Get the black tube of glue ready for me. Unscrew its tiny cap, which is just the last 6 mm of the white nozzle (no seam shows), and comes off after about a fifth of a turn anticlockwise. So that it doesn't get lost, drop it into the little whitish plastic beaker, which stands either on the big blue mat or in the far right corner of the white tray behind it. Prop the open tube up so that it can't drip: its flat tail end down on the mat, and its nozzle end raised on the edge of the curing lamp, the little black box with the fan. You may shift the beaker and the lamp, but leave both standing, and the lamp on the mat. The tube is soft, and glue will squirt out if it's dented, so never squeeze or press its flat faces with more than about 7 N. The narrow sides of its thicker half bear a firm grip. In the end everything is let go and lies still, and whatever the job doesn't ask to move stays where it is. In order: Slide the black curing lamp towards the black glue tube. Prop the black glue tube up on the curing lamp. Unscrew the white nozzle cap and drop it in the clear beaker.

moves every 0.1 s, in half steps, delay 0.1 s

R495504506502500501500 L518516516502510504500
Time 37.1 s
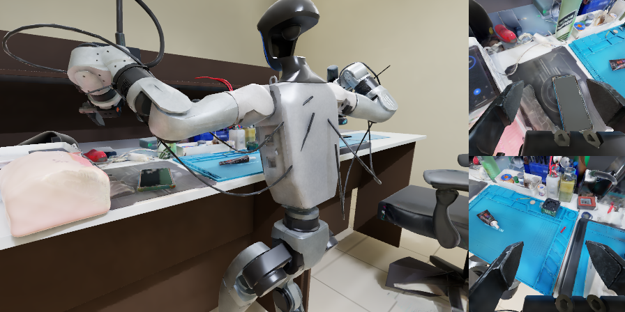C511 R563505479430560538549503587083e610500435 L431509398492557581599493515082e473502350

R490510510502502504500 L534532534502520507500
R487514513 L550542549503528510500
R486518512500502503500e501502493 L555542553500532513500
R486518512502502501500e504496488 L553538549501532511500e512516491
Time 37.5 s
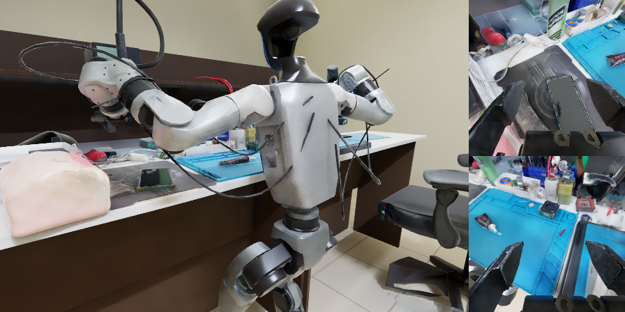C511 R562506481429558539550503586083e609502436 L437515403498556583600496505082e474506349

R478518516503502505500 L556534549501532511500e509508492
R470518522505504509500 L562534551501534511500
R468522521504504508500 L557528550503532510500
R467528520503504505500 L560528547501532508500
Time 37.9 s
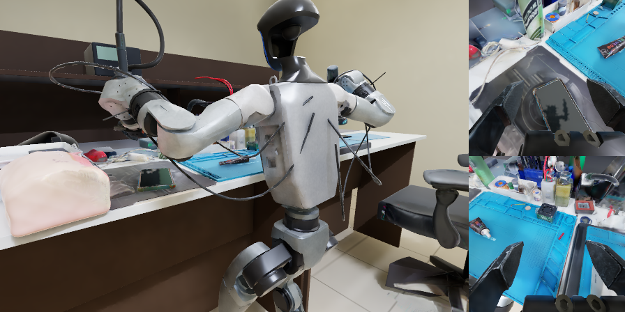C511 R558510484428555543553503585083e609503436 L446522411510557582599502487082e475509348

R466530521503506502500e494512508 L563530547499534507500
R468526518503504502500e495508506 L558526543499530507500
R464524517503506502500 L559524541498532506500
R458524521505506504500 L565524543497534508500
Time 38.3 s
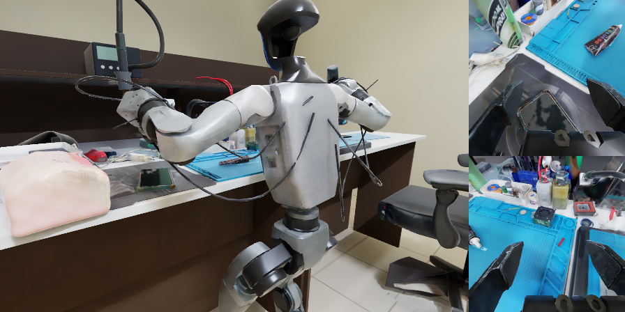C511 R553514488429552547557504582083e608507438 L456527419522558578595507469082e474511350

R462522516503506505500 L560520537496530505500
R462524516502508504500 L563520537496530505500
R459524516503510502500 L566520539495532503500
R460520515502508501500 L563516534495530503500
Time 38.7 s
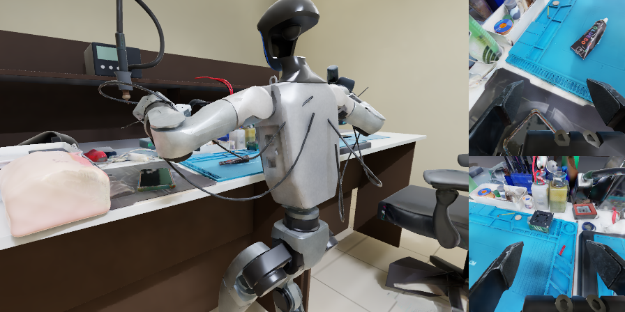C511 R547519492431550552562504579083e605510441 L466530426533561572587510452082e471510353

R459524514502510501500 L567518532493530502500
R454524517503512500500 L570518534492532501500
R460518512503508500500 L557516524492526501500
R458520508501510498500 L558518523487524500500
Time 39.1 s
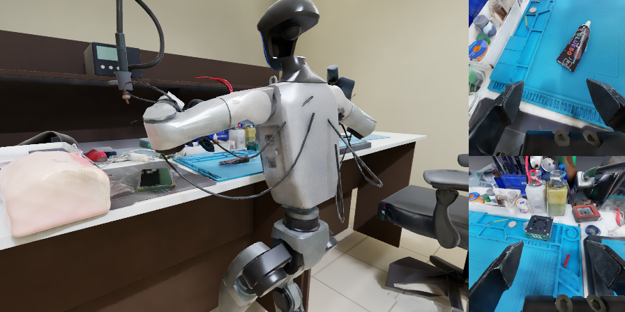C511 R541522496434549557567503574083e602513445 L475531432542564565577512438082e467508359

R456520511501512498500 L566518523487528500500
R458514508501510498500 L558514523489526501500
R461518508500512497500 L560520517484526500500
R463518509501512498500 L556514519486524502500
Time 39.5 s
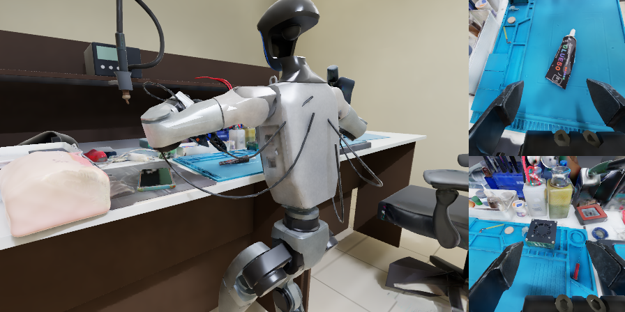C511 R533526498440549563573502569083e597515451 L486533437552567552565508424082e462509369

R460516509500512500500 L557510522488526503500
R475510506500508500500 L533512510490516503500
R482504504501506498500 L525510510492512504500
R483500502 L524504511495510503500
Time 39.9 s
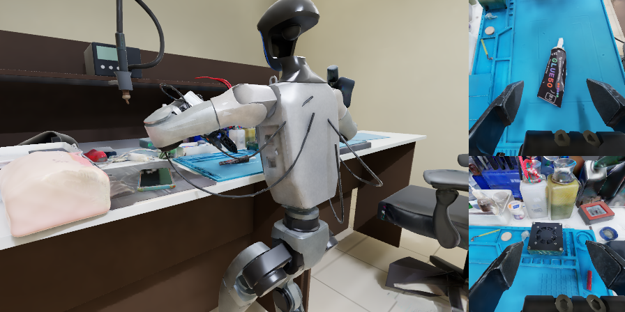C511 R528529500444551566577502564083e593517455 L495534440558570541554505416082e460510379

R478496503504504501500 L527498514495512503500
R480496502 L521500512495510503500
R483494502502504501500 L517500511496508502500
R488492503 L513498510499508502500
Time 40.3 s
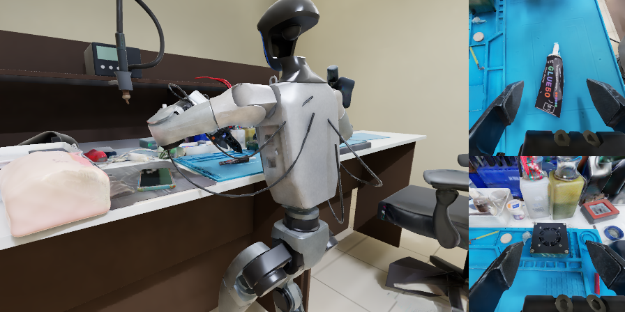C511 R526531500447552567579501561083e590519457 L499534442560573534548501413082e460510386

R486492502 L513496510500506503500
R487492500503500502500 L513494510500506503500
R486490502 L513496510500506503500
R486488502506502502500 L510496510500506503500
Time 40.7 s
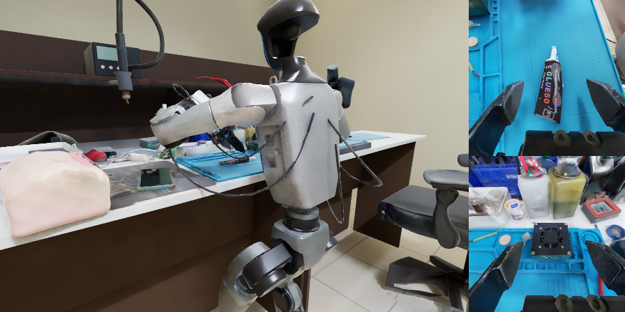C511 R525532501449553568580501560083e588520458 L502535443561573531545500411082e460510389

R489486501506500502500 L505496509
R493486502 L502494507
R494486501 L501494506
R494484501 L501494506
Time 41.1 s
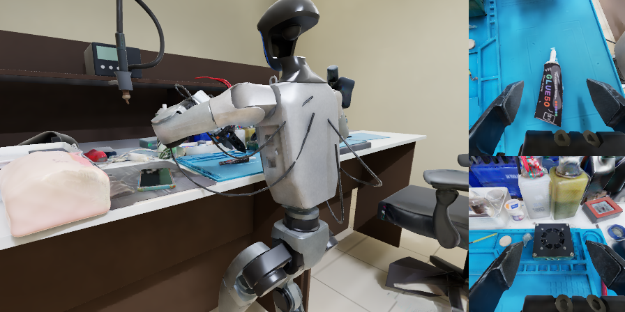C511 R524533501450553568581501559083e587520458 L502535443561574529544499410082e460510391

R494486501 L501494506
R494486501 L501494506
R497490500 L499496504
R497492500
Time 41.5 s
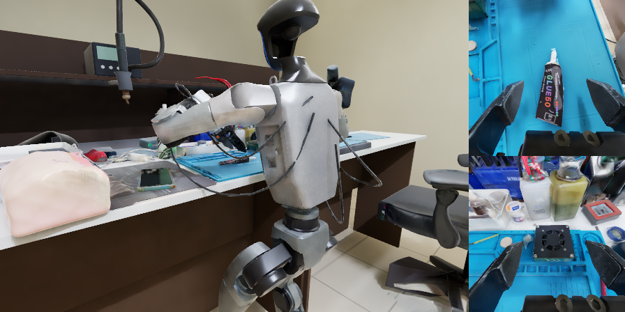C511 R523532501449552569581500559083e587520458 L503534444561574529544500410082e460510391

R499496502
hold
hold
hold
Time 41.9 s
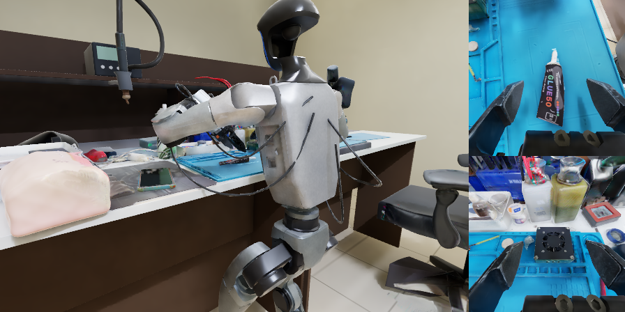C511 R523531501449551569580500560083e587520459 L502534444561574530543501410082e460510391

R498506503 L504506501500502500494
R495514506 L509512505500502500494
R493526509 L515520507500502500489
R491536511 L515526510500502500489
R490536513 L515530507498502499489
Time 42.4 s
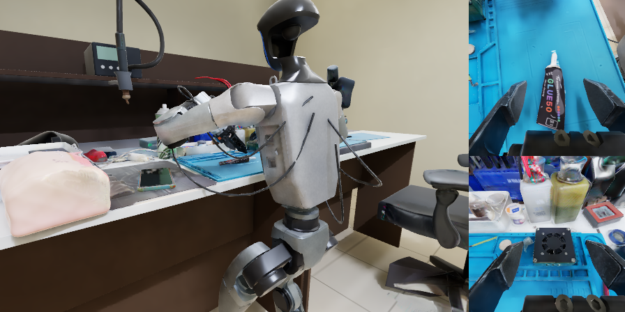C511 R522533502448550570580500559083e586521458 L504536445561574529542501409072e461511393

R491534511 L511528506500502500489
R495526506 L508522503500500500489
R495518503498500499495 L503518502500500500493
R497514500498500499495 L500516500
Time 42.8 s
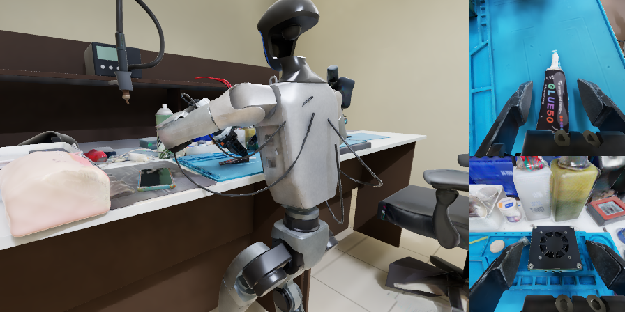C511 R521537505449550570581500559082e585523458 L506540446562574528541501409056e462514394

R496514499 L500518500
R496512499 L501516498
R497512498 L501512498
R497512498 L501510498
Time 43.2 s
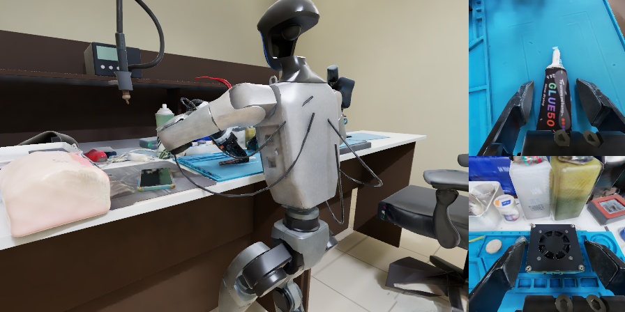C511 R521539505449551570581500559078e584523457 L506543446562574528541500409055e462515393

R498514496 L501512498
R498512496497498500494 L501510498500500500494
R498510496497498500494 L501506498500500500494
R498508496497500500489 L501502498500500500489
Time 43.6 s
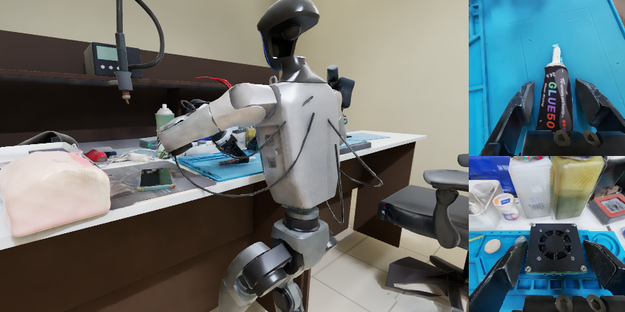C511 R521540505449550570581500559074e584524457 L506544446561574528541501409051e463516393

R500506497500500500489 L501502498500500500489
R501506496498500499489 L501502498498500499489
R501506496498500499489 L501502498498500499489
R499506494498500499489 L501502498500500500490
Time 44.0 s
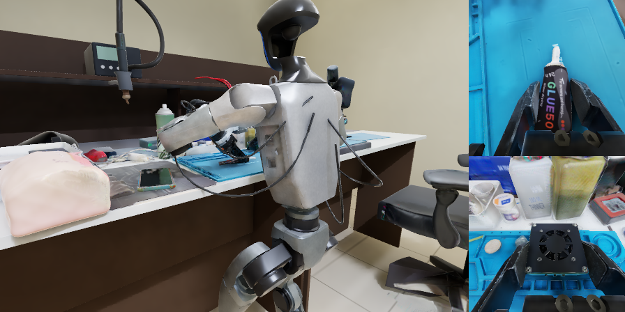C511 R521540505449550570581500559062e584524457 L506544446561574528541501409038e463516393

R501506496498500499494 L501502498500500500492
R500506497498498499494 L501500498500500500494
R498506496498498499494 L501500498500500500494
R500504497498498499504 L501502498500500500504
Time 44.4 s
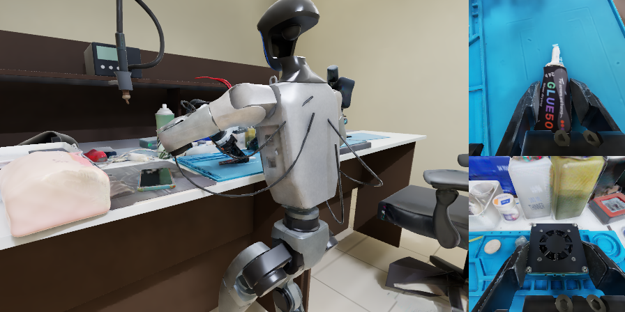C511 R521540505449550570581500559062e584524457 L506544446561574528541501409037e463516393

R500504497 L500500500
R500504497
R500504497
R500504497
R500504497
R500504497
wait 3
R501496498 L500492500
R501488498 L500484500
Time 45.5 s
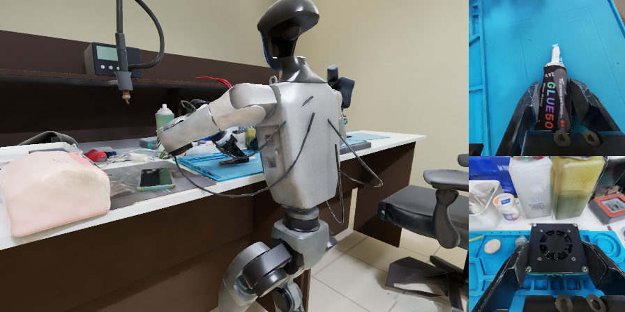C511 R521540505449550570581500559062e584524457 L506544446561574528541501409037e463516393

R501476493 L499464502
R497462490 L499446502
R495456481502492504500 L487442507507500495500
R493450477507484508500 L476446511510498490500
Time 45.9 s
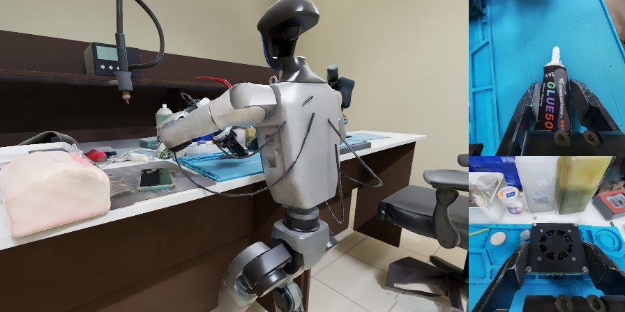C511 R521540502449555566579499562062e585523457 L506539446561574528541501409037e462513394

R491456470508472509500 L460452522517498485500
R488468460505462509500 L452456529522498484500
R486472459507460508500 L443462531525498484500
R488472460508458509500 L437462535527498485500
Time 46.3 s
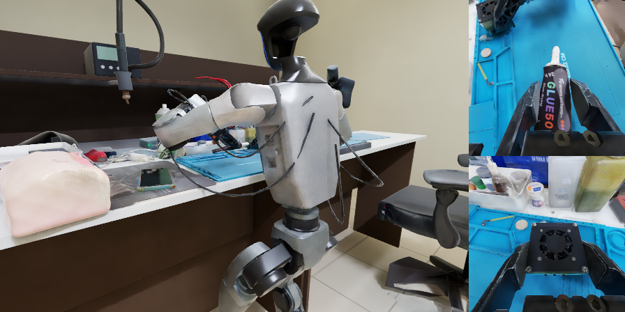C511 R520538493436555554565501576062e589520456 L499533449567566534542503410037e461512391

R485470460508458509500 L436464533528498484500
R485470460510458510500 L436462533528496484500
R482468461509458512500 L457472522519498489500
R485472460510458510500 L477480513511498496500
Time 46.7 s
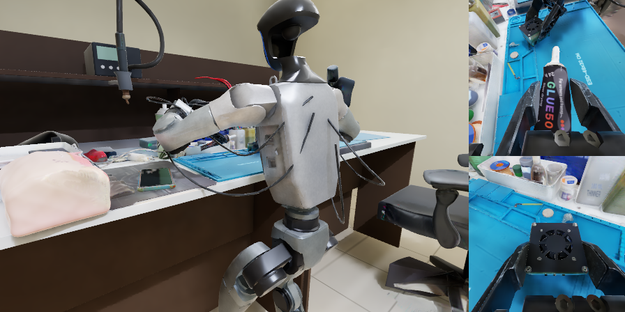C511 R519538483424555533542504591062e594517454 L489528454572555543545511411037e461514390

R485472460510458510500 L495488503
R484474459510456510500 L498486503507500501500e494482495
R484474459510456510500 L499488502506500502500e492480494
R485478458508456509500 L504488501
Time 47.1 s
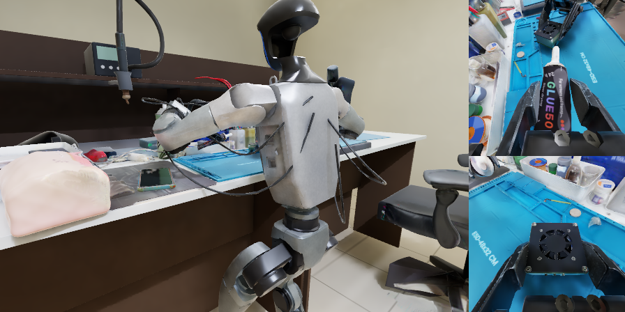C511 R518537474416554511516505599062e597514453 L487528455572553545546512412037e461514390

R486482456508456509500 L504492501
R486484456507456508500 L500494500
R487484475507470508500 L499494502
R488486480507476508500 L499496502
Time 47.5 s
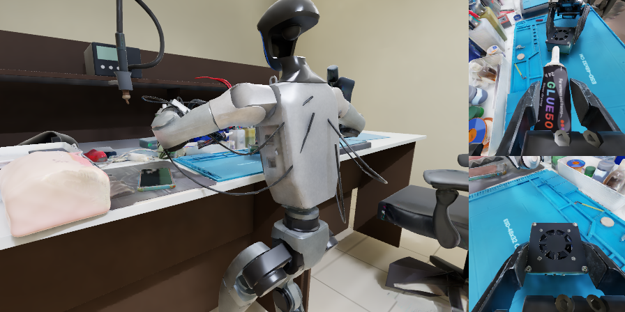C511 R518537465416553488489505599062e597512453 L487527455572553545545513412037e461512389

R489490481507478508500
R490490484508480509500
R490494490508488509500
R491498495508492509500 Le497488498
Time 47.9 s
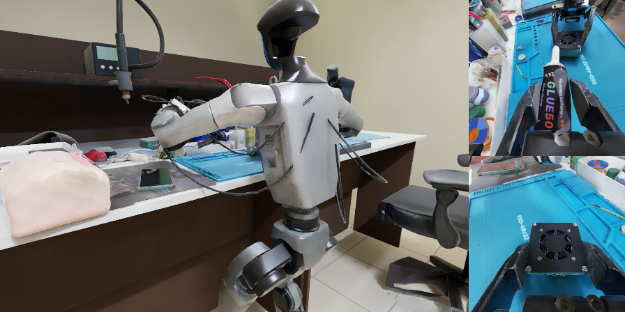C511 R517538460418552477477505597062e596513454 L487526455572552545546514412037e461512389

R490498497507496508500 Le495486496
R490496500507496508500
R490496500505498507500
R490492503507498508500
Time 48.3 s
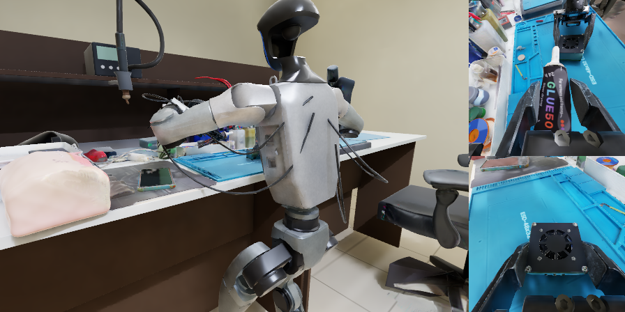C511 R517540458418552475473505596062e596514454 L488526455572553545545514412037e460510389

R491494505507498508500
R492498507505500507500
R494498508503500505500
R495496509
